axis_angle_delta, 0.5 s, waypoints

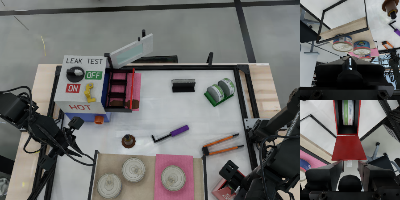R -259 -265 235, -26 18 -95, -70 -71 6, 31. L -130 244 267, -36 -60 -71, 87 -50 -2, 0. Camera -304 9 1034, 43 0 -90, -1 -100 -1

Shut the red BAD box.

right position: 4.3 -4.1 -1.4; rotation: -0.59 -0.81 0.00 3.6; gripper: 3.0
left position: 0.0 0.0 0.0; rotation: -0.48 -0.32 0.82 0.1
